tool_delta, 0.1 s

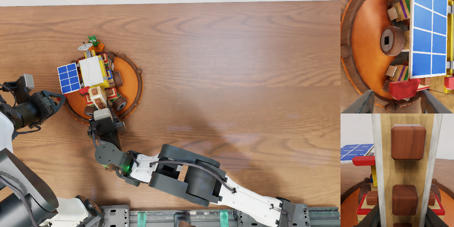R -207 792 294, -28 0 96, 96 -2 28, 34. L -329 765 296, 41 70 59, 74 -63 24, 42. Camera 887, 0 95 32, 100 0 0

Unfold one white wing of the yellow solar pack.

R500500500500500500499 L506510478497499500501
